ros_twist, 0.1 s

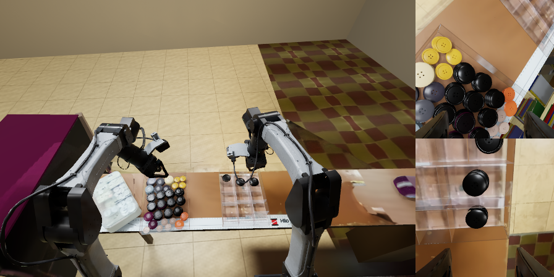R 382 -188 157, 7 1 -100, 100 -1 7, 48. L 344 149 174, -1 -59 -81, -70 -58 43, 55. Camera -53 -2 815, 65 -3 -76, -3 -100 1

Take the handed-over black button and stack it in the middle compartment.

right_twist: {linear: {x: -0.004, y: -0.001, z: 0.005}, angular: {x: -0.01, y: -0.02, z: 0.02}}
right_gripper: {position: 0.049}
left_twist: {linear: {x: 0.000, y: 0.000, z: 0.000}, angular: {x: 0.00, y: 0.00, z: 0.00}}
left_gripper: {position: 0.055}
